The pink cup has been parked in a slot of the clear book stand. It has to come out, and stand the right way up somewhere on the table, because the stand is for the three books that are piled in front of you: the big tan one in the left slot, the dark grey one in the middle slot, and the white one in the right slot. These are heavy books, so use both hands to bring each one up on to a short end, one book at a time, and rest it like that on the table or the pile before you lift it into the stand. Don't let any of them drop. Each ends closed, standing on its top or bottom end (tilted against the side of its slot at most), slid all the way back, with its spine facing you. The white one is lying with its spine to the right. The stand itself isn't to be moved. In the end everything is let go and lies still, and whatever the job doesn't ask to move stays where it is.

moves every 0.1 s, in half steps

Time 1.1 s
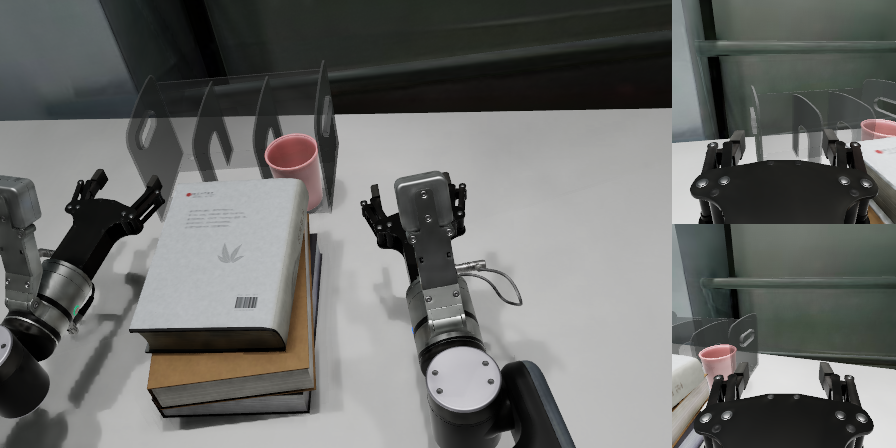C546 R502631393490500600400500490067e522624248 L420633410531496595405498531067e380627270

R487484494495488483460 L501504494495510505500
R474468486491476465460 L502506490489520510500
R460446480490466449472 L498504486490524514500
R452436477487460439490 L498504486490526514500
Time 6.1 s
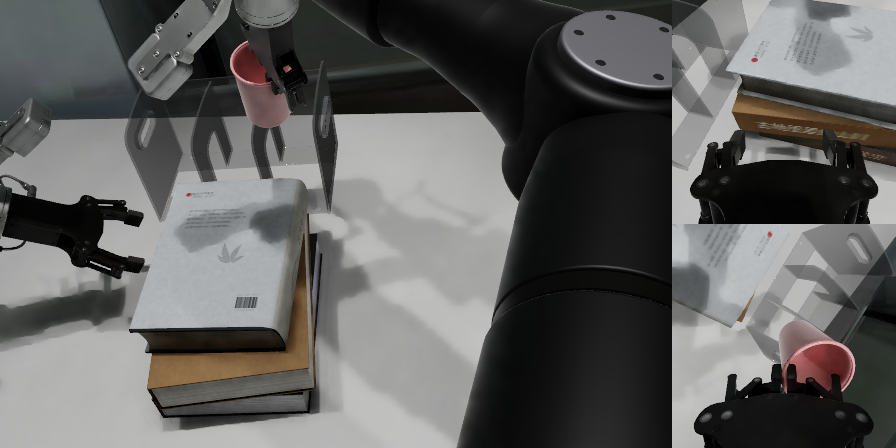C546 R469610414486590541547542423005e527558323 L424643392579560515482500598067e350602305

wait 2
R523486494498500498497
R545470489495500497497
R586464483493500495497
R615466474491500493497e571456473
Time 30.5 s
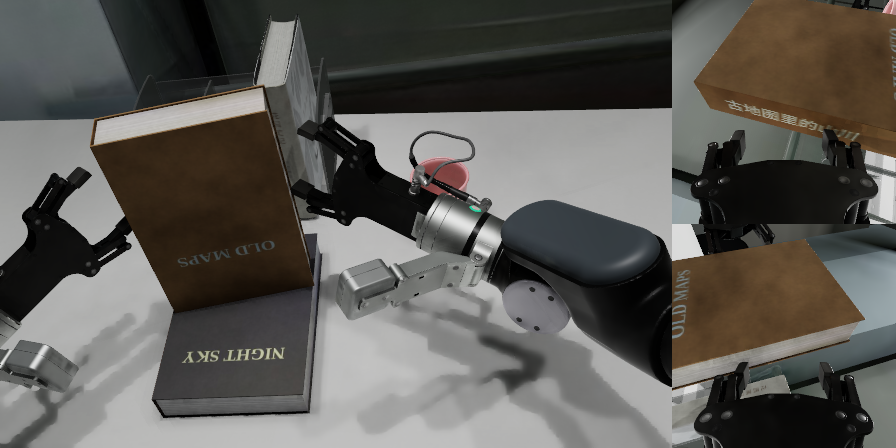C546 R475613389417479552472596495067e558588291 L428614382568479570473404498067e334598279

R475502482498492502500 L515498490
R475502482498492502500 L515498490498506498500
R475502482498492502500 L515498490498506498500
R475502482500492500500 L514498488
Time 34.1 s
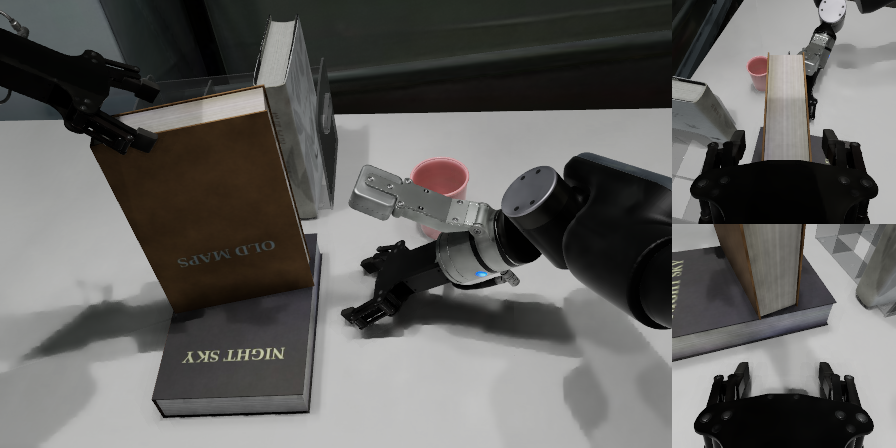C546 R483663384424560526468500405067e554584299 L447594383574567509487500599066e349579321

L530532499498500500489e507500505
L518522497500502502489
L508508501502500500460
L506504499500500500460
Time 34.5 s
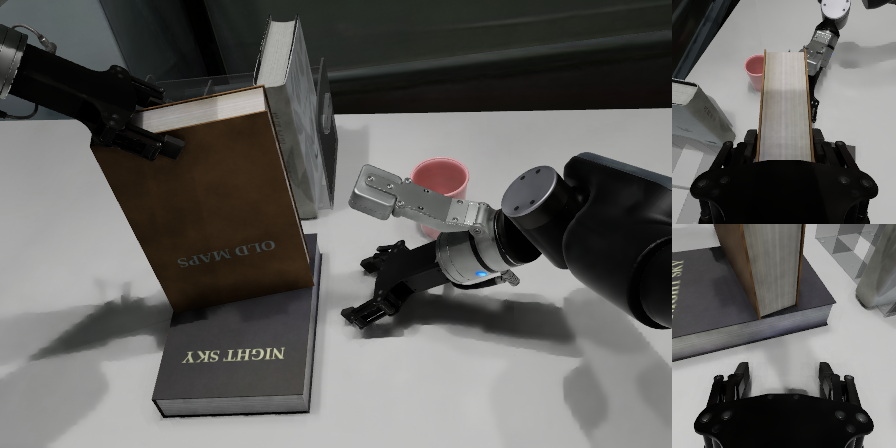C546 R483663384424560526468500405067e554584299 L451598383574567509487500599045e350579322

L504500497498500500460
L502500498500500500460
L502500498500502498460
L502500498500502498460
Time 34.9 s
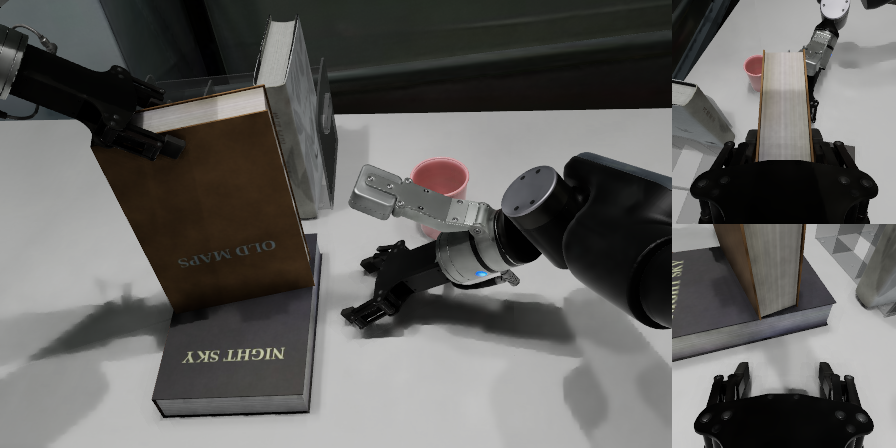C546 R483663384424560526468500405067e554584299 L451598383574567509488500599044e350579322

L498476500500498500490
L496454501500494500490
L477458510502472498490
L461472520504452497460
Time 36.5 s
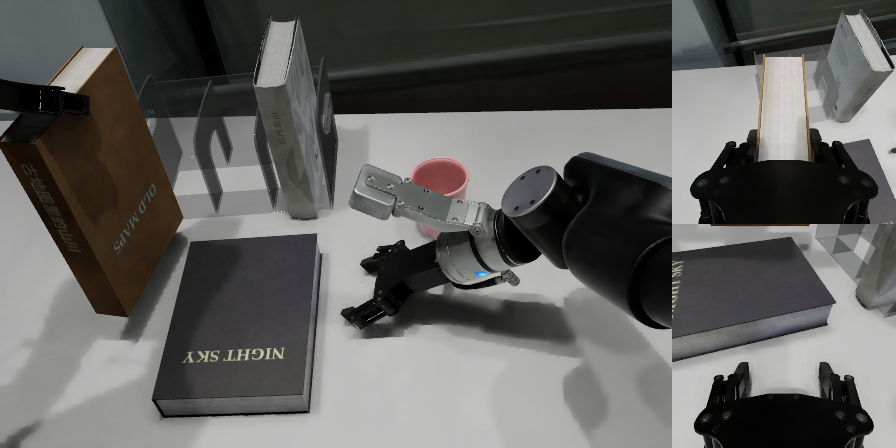C546 R483663384424560526468500405067e554584299 L421595395519569570403500525041e342577315

L505484503e498486502
L497484507
L497484507
L499486504
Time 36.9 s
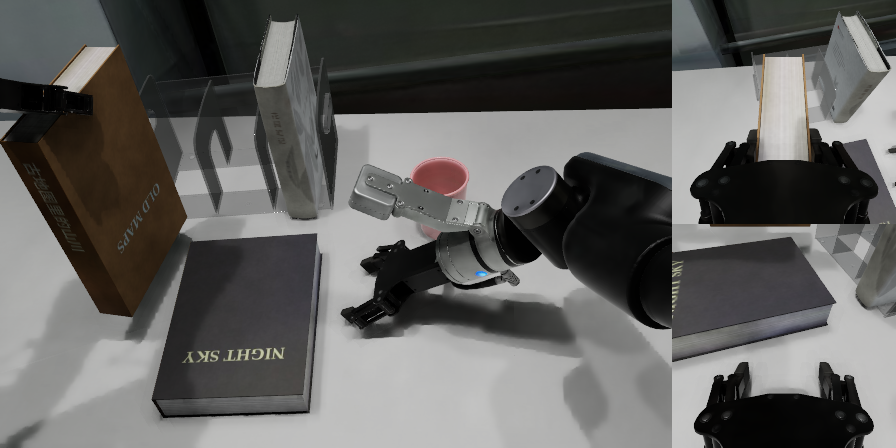C546 R483663384424560526468500405067e554584299 L421595395519568571403500525041e341576316

L499488504
L499492504
L498494502
hold
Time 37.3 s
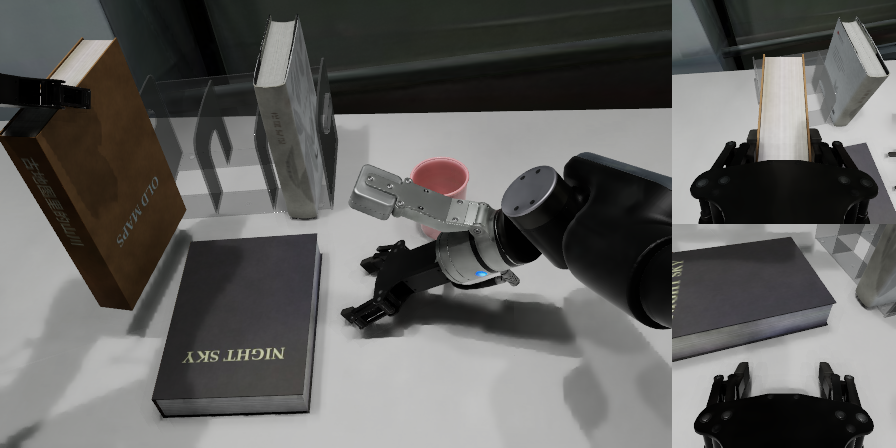C546 R483663384424560526468500405067e554584299 L421593396519567572403500525041e342576316

hold
hold
hold
L505504519500498500490
L510508539500494500490
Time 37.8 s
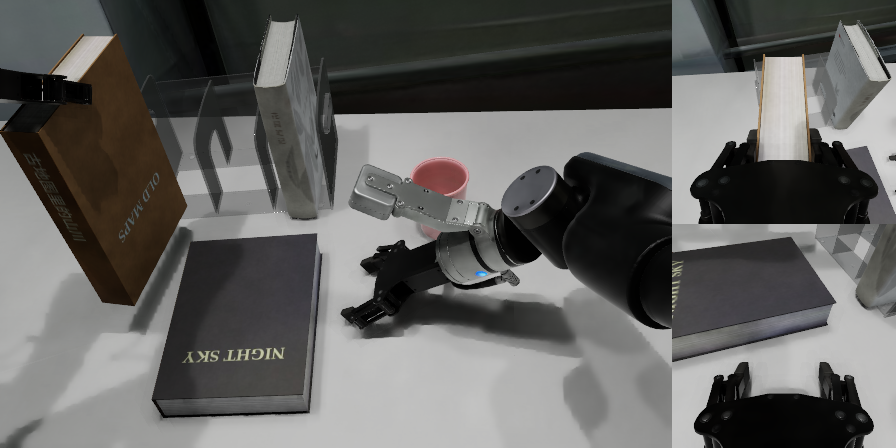C546 R483663384424560526468500405067e554584299 L422593398518567572403501524041e343576317

L515512560498490502490
L521516572498488500490e544478546
L520516578500488500490e543472544
L515516581500488502490
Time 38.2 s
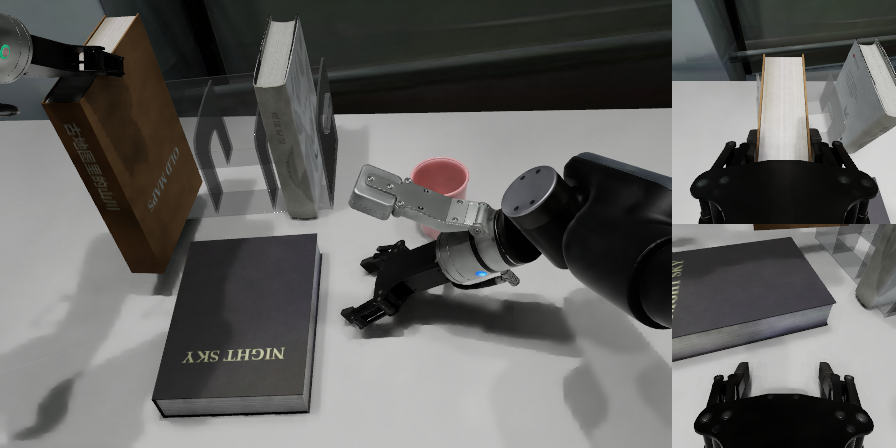C546 R483663384424560526468500405067e554584299 L425596413512567573401501516041e351574325

L510520577500488502490
L511526573500490500490
L509530571498492500490
L503532572498492502490e544488525
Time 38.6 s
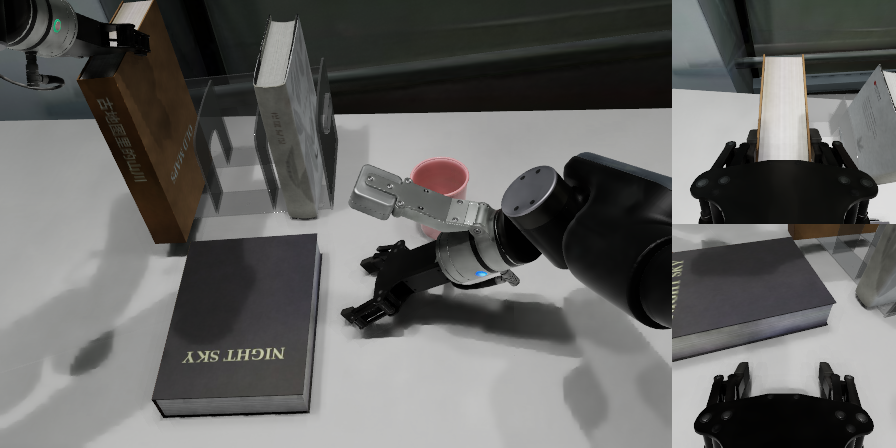C546 R483663384424560526468500405067e554584299 L427601428507567574400501509041e361574331

L501528557500494502490e533488519
L501522544500494502490
L502518528
L503516518
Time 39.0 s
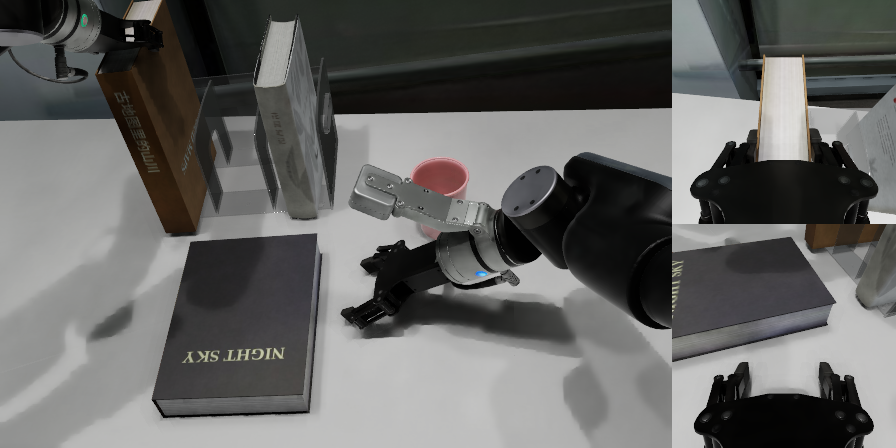C546 R483663384424560526468500405067e554584299 L427605436504567574400500506041e366572334

L501510508500500500519
L500508502500500500519
L500508498500500500516
L501516494
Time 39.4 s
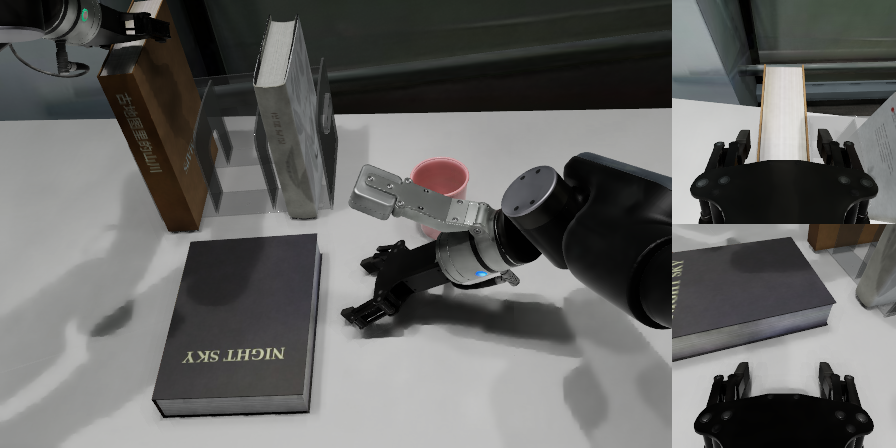C546 R483663384424560526468500405067e554584299 L427604437505566575400501505058e367572334

L501518494
L499518494
L499516496
L500510498
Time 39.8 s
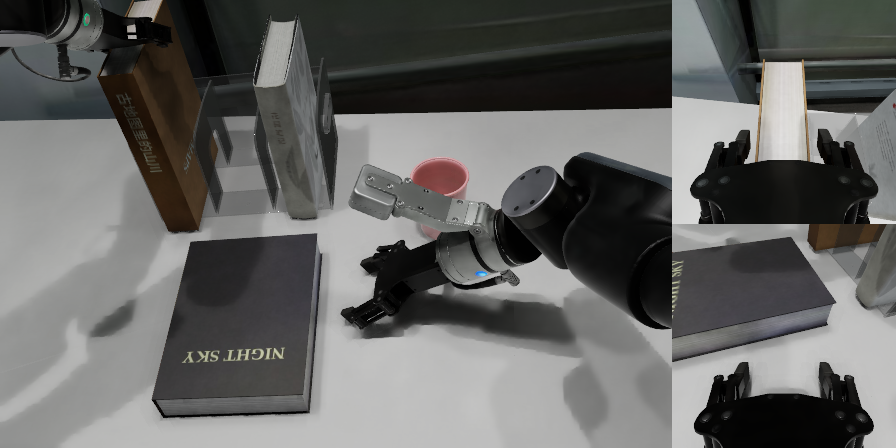C546 R483663384424560526468500405067e554584299 L427605437505566575400501506058e367573334

L500506498
hold
hold
hold
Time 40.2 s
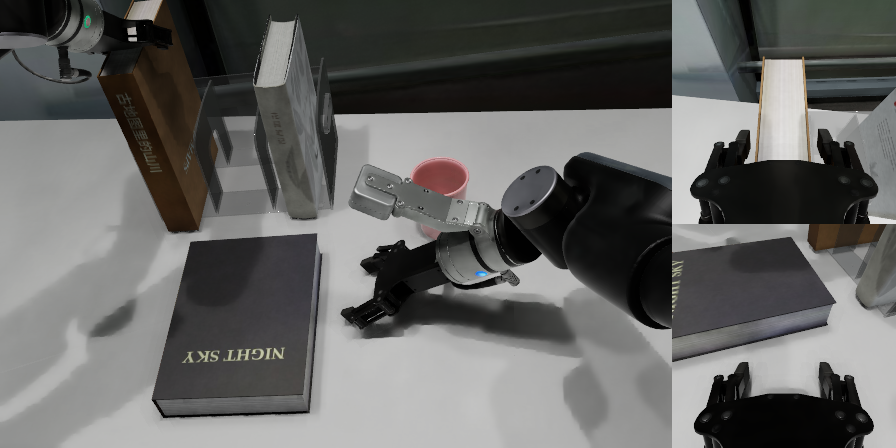C546 R483663384424560526468500405067e554584299 L427606437505567574400501506058e367573334

hold
L500476486
L498452472
L495444442502514500508
L489452417504526499508
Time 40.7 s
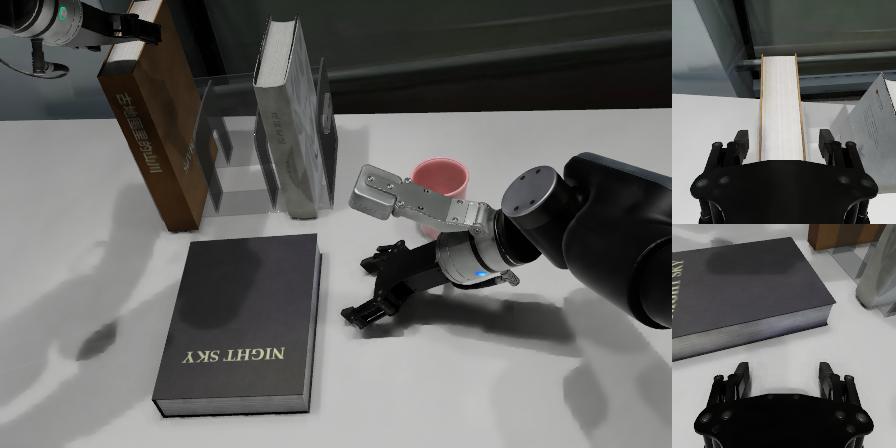C546 R483663384424560526468500405067e554584299 L427600430507567573400501510061e362571332

L477486390504540497505
L476516370504552497500
L463544366504556499500
L464554370504558497500
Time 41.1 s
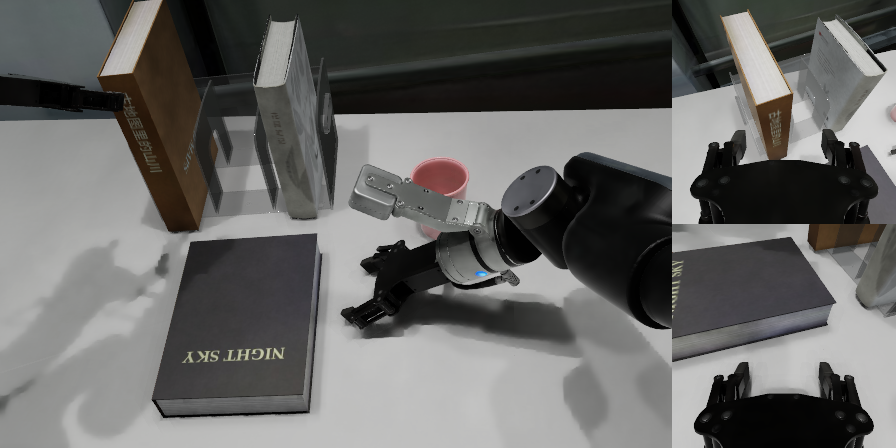C546 R483663384424560526468500405067e554584299 L423602403539564567413502549065e336571311

L468578398502554498500
L477566443500534500500
L478586449498538500500
L491554467502528500500
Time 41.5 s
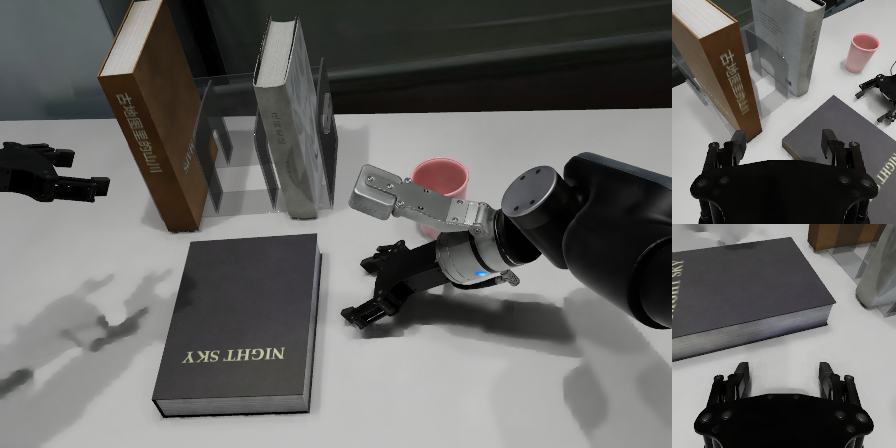C546 R483663384424560526468500405067e554584299 L419615390558562553432502573065e327569297

L476592477498528502500
L491616481502546498500
L478654489498546500500
L484650499498544498500
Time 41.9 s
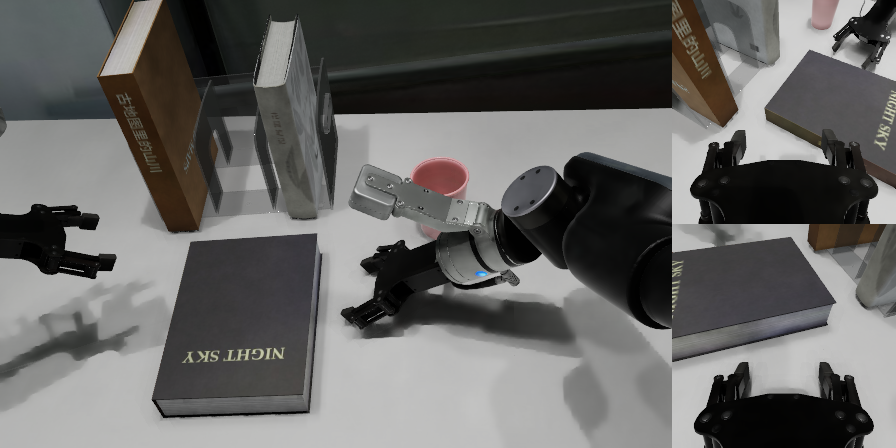C546 R483663384424560526468500405067e554584299 L417638386573560533458500591065e329573299

L492642503500540498500e552572551
L495636505500536500500e565578551
L518594501498518500500
L535556503498504500500
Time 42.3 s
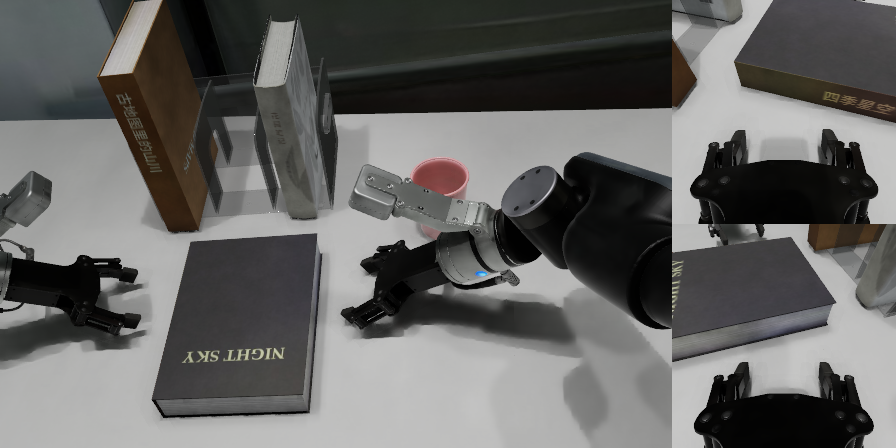C546 R483663384424560526468500405067e554584299 L419661386578560518477501597065e339585308

L528520500
L508508499
hold
hold
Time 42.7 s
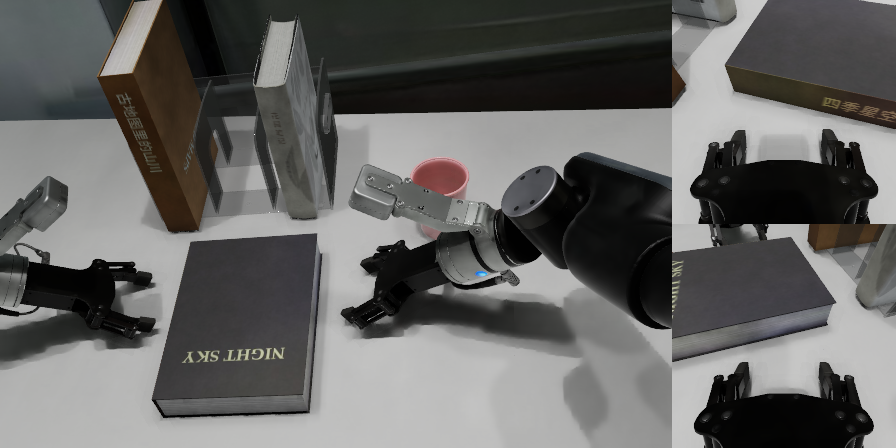C546 R483663384424560526468500405067e554584299 L421663386578560517478501598065e341587309

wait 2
R486500502 L514500500
R474500504 L528500500
R464500502 L538500496
R464500500 L538500496
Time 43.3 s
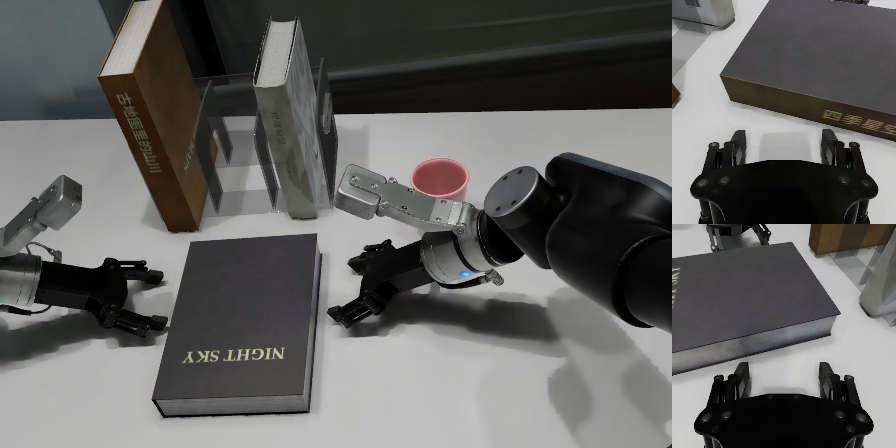C546 R478662384424560526467500405067e552585300 L425663386578560517478501597065e342587310

R471500498 L530498495
R478500499 L526496496
R481498497500498502500 L521494495502502498500
R481494495 L521492493501504496500
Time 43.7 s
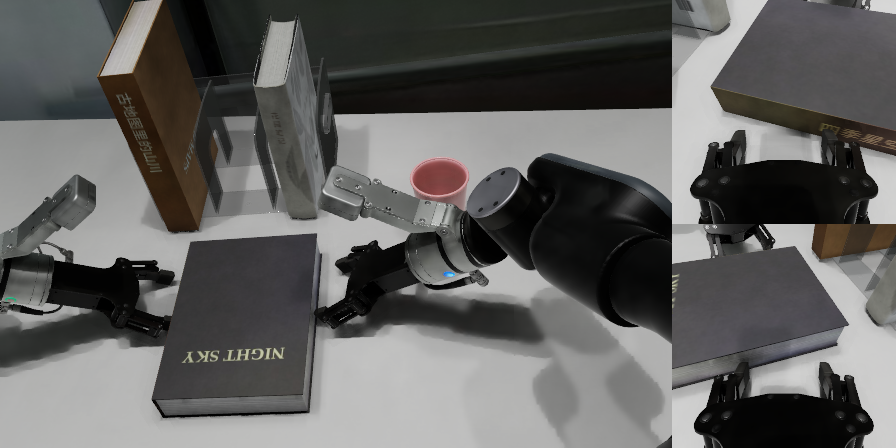C546 R475662384424560526467500405067e551585301 L428663386578560518478500597066e343588310

R473486494501496504500 L529484491501504494500
R465478493501494508500 L535476492501506492500
R465468495505494507500 L535466492505506491500
R465456495511494506500 L535456492509504493500
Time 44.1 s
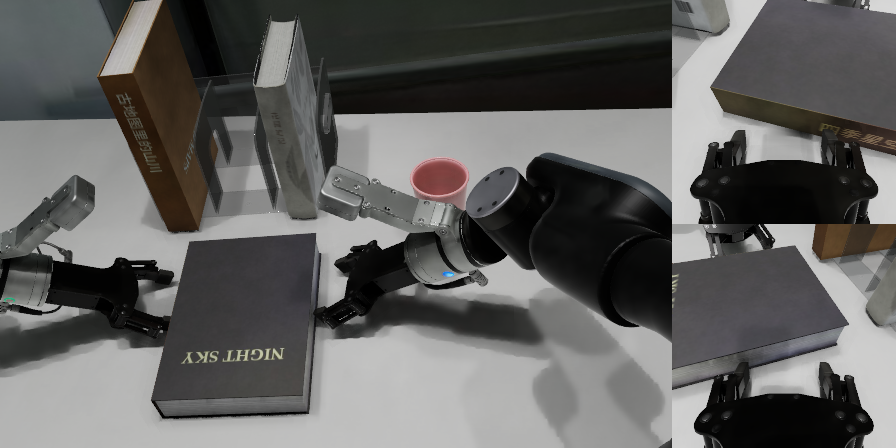C546 R475661384425560527467501405067e552585300 L428662386578560519478499597066e342587309

R465438499523492506500 L535436492523502490500
R467426499533490507500 L535422491533502491500
R467420497541490506500 L534418485541502490500
R467420495545490505500 L534420483543502489500
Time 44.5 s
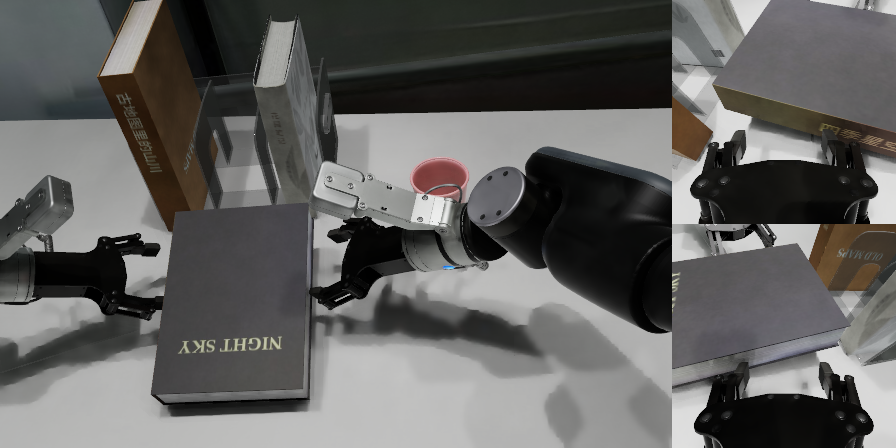C546 R475653386425555537470521407067e558582297 L428653387577555533475479594066e336584304

R467420493548488507500 L533422479545502491500
R466420491550488508500e520506471 L533420477549502490500
R468424489552488510500e515512469 L532422473551502490500
R467428485552488510500 L532426471551502492500
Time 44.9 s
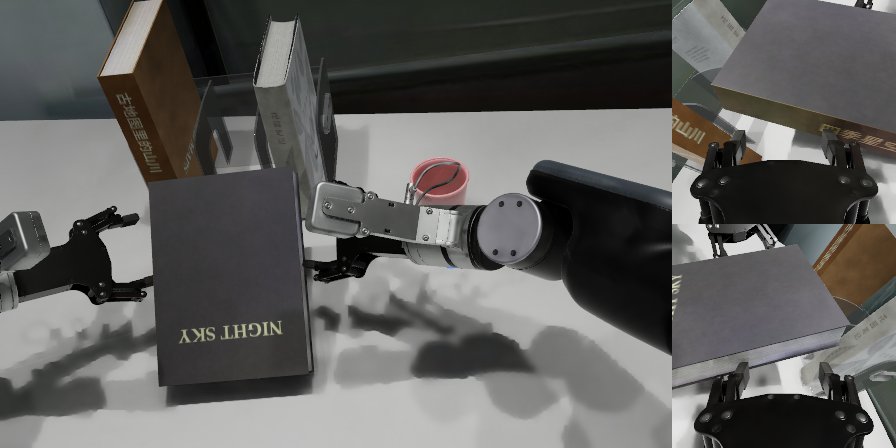C546 R475638388422536552474557422067e563582290 L427639387575536555471443577066e330580296

R469436483552490510500 L532434469552502494500
R469438483554490510500 L531438467552500494500e494512477
R470448478552488510500 L531448465550500494500e501520482
R470454478550486510500 L529454465550500494500
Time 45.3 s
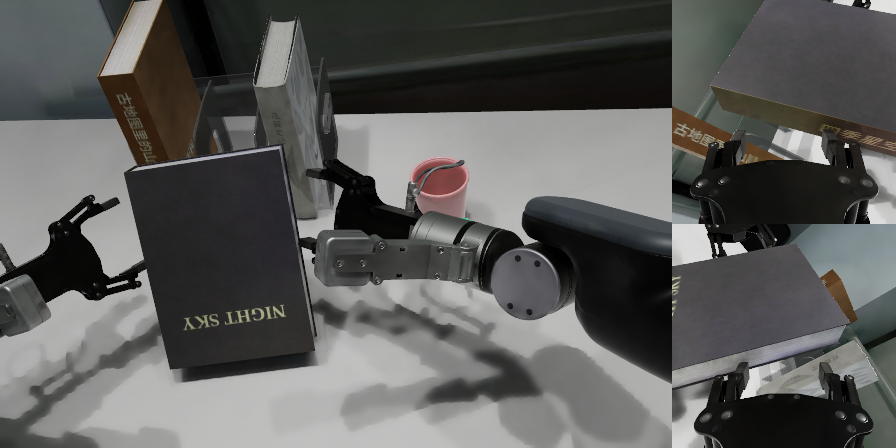C546 R474629387420512558476583449067e563584287 L427629384572513568470417547066e329581292

R471464480548488511500 L530462469548502497500
R473474480546488511500 L528472469546502497500
R473482480542488510500 L526482474542500497500
R473488482540490508500 L527488476538500498500
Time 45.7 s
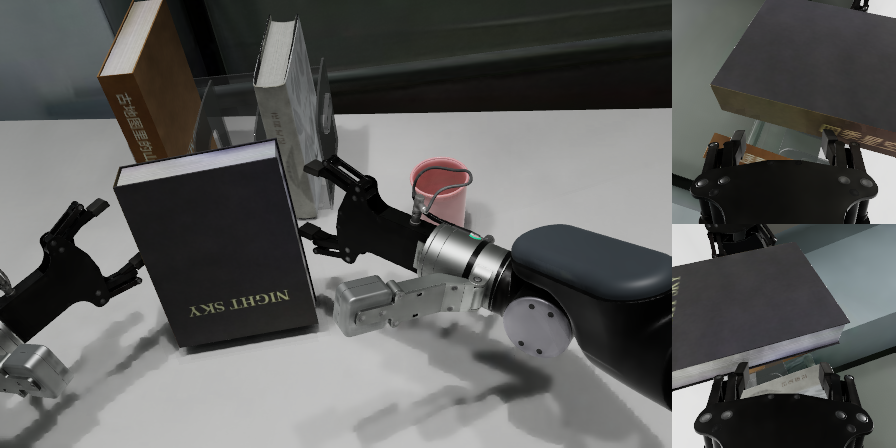C546 R475625386417490555475594479067e559590288 L428625381570491571472405516066e331586291

R473492482534490509500 L525490478534500497500
R471496482530490510500 L523492478530502497500
R471506484515492508500 L524502482518504497500
R472512488503492506500 L522510488505504495500
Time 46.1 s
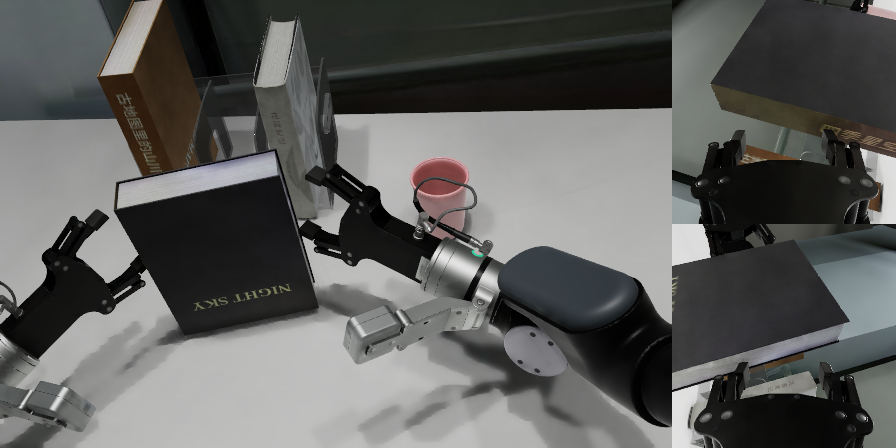C546 R475625386417479552473596495067e554594290 L428626379569480570473404499066e334591292

R474512488500492502500 L521508491499504496500
R476510488e488514498 L519506491
R475506486498494500500e491512495 L517504491
R475506486496494503500 L519502489
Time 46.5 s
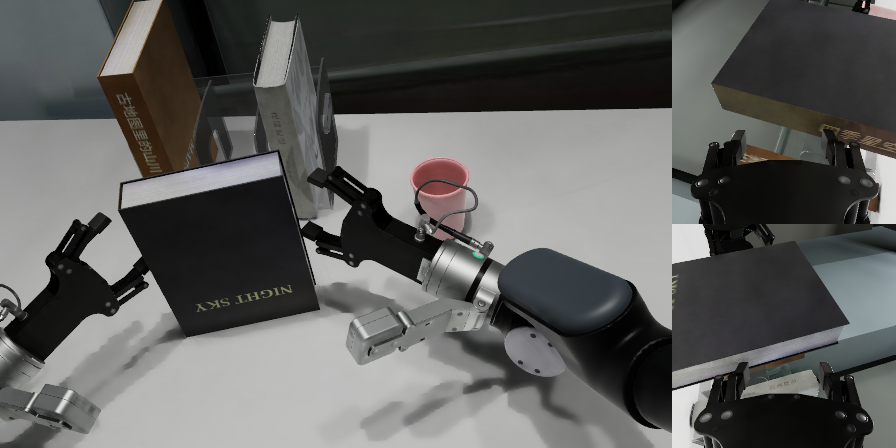C546 R475627386417479551472596495067e552596290 L428627380569479570472404499065e335592292

R475504484498494502500 L519502489
R475504482498494500500 L519500489
R475504482498494500500 L519500489
R475504484498492500500 L519500489
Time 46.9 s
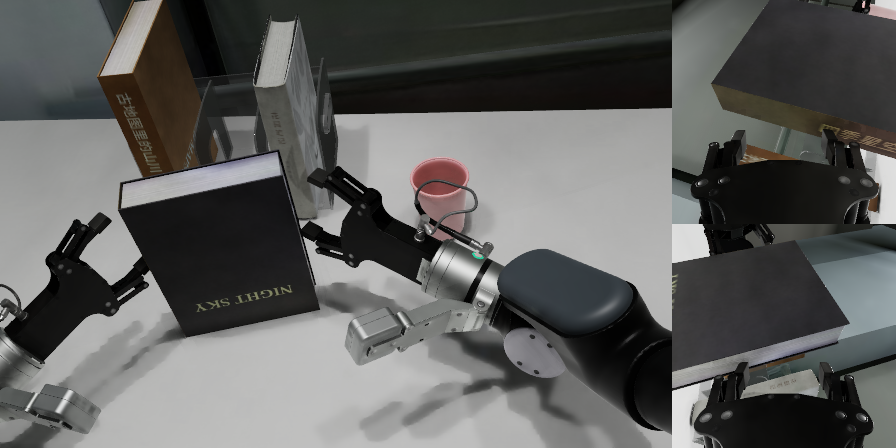C546 R475627386417479552472596495067e552596290 L428627380569479570472404499065e335593292

R475504484498492502500 L519500489
R475504484498494502500 L519500489
R475504484498494500500 L519500489
R475504484498494500500 L519500489
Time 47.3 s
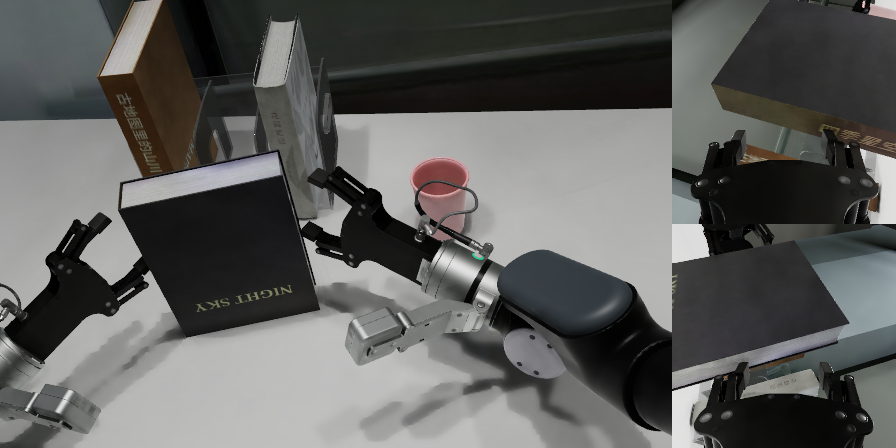C546 R475627386417478552472596495067e552596290 L428628380569479570472404499065e335593292

R475504484498492500500 L519500489
R475504484498492500500 L519500489
R482506487500494500500 L513504492498502500500
R491506491500498500500 L507506495
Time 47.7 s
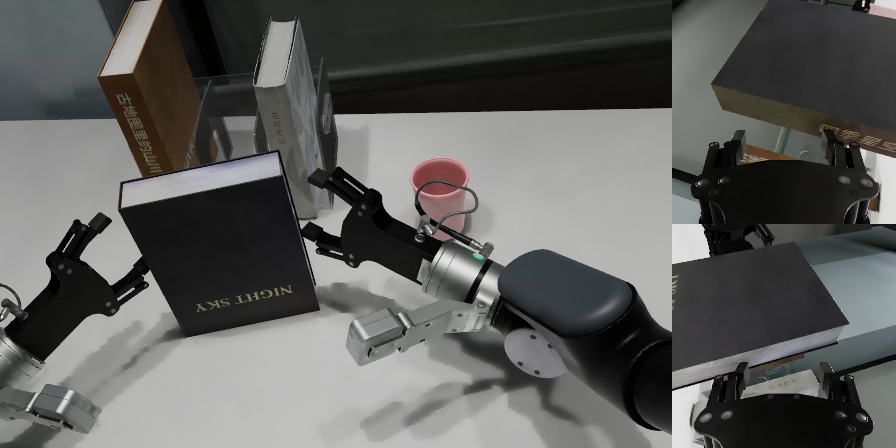C546 R475627386417478551472596496067e552596290 L428628380569479570472404498065e335592292

R499506494 L499506494
R508506497498498498500 L491506495498500500500
R530506497 L474494492488500502500
R552504498 L462482488480502503500
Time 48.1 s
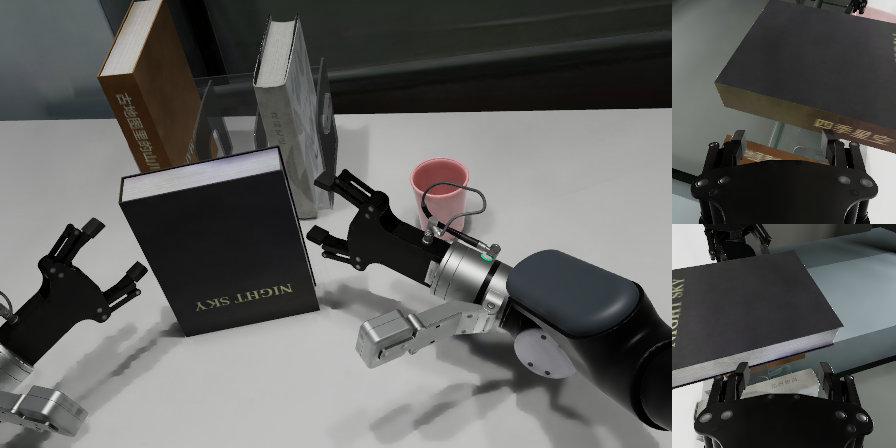C546 R478627385416479550472596494067e553596290 L425628378569484570473404505065e332588290

R583504487 L469454481458506503500
R601504472 L482432476436506504500
R589506474 L496412476434508502500
R564508480 L503416477434510502500
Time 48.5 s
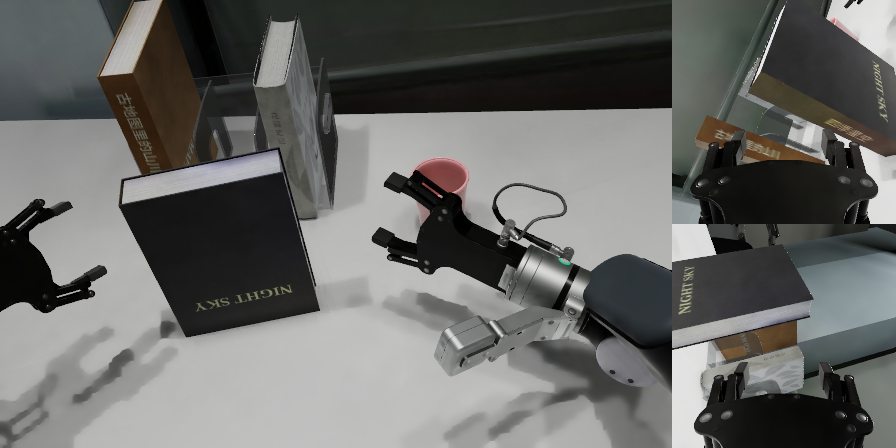C546 R495627381416479551472596495067e558592286 L421619374572521566476417551065e322568283

R531506489 L517426489436510502500
R512506496 L526434500438508504500
R500504498 L546446511436508504500
R500504498 L560454521436510502500
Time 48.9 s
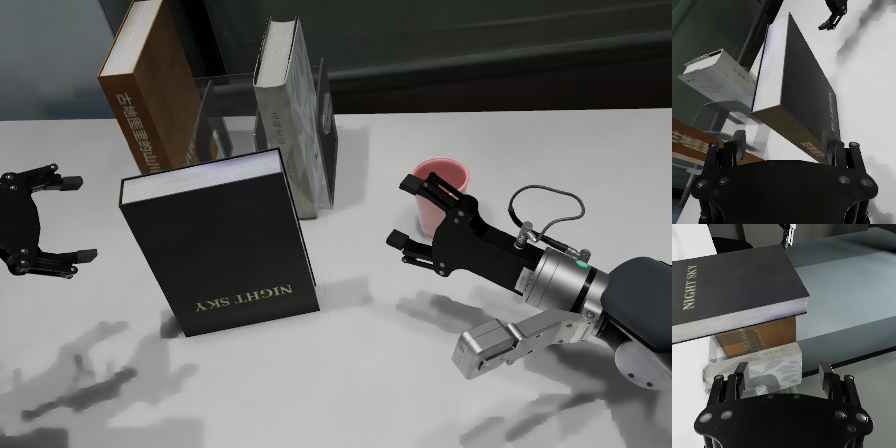C546 R498627381416479551472596495067e559592285 L427611372574553542483454587065e324566287

R500504498 L572460533437508500500
R500504498 L577470539436506502500
R500504498 L568476532447506500500e585542618
L555478528462504500500e573520590
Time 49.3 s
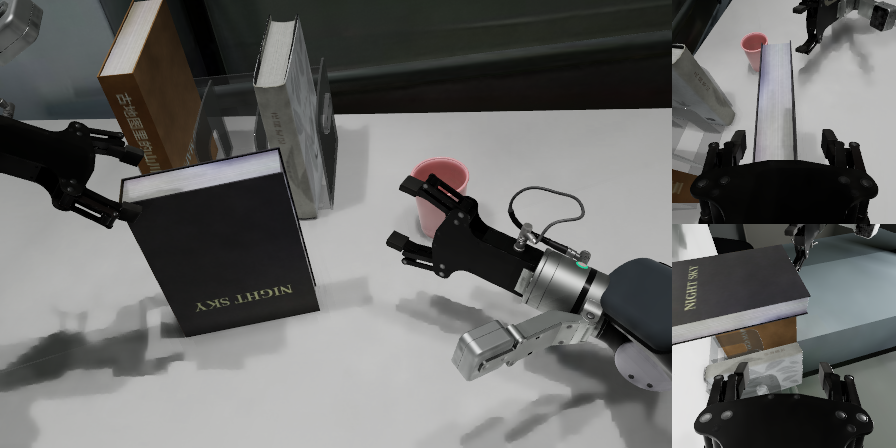C546 R498627380416479551473596494067e559592285 L440608377574567512488495599065e337576310

L529488518480500499500
L511492508
hold
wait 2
L517516503
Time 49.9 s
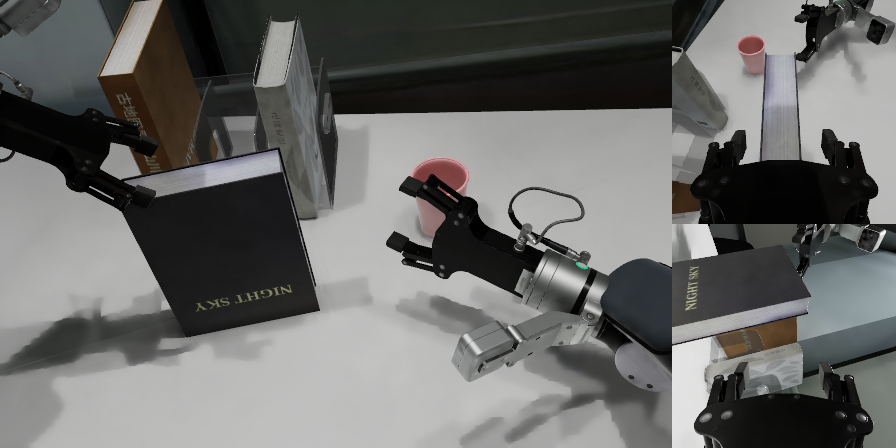C546 R498627380416479551473596494067e559592285 L443607380574567509488500599065e342577315

L532532509
L541542506
L541542506
L531532503500500500487
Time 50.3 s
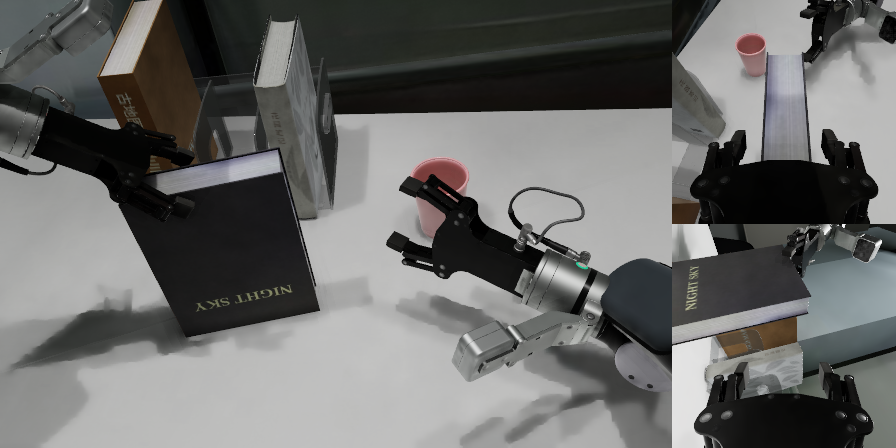C546 R498627380416479551473596494067e559592285 L450614381574567509488500599064e346581318

L520522501500500500487
L508510501500500500460
L504504499500500500460
L500500500500500500460
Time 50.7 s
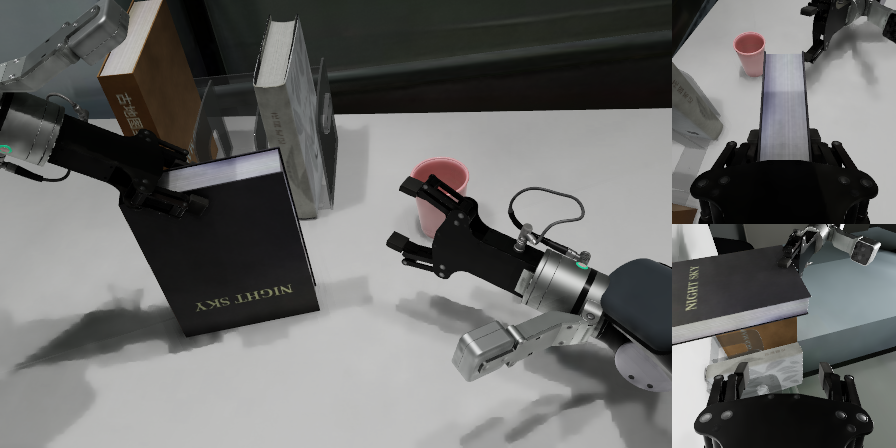C546 R498627380416479551473596494067e559592285 L451616381574567509488500599041e347582318

L500500500500500500460
L500500500500500500460
L502500500500500500460
L498474502500494500490
L497448505500488500490
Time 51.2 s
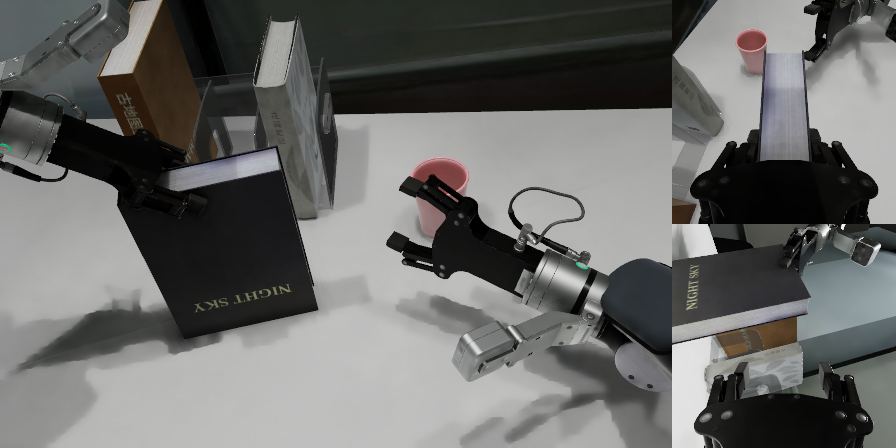C546 R498627380416479551473596494067e559592285 L451615381572568511484502599040e347583318

L492450515502464498490
L490464528506442497462
L487482520504438497462
L492486513501440496462
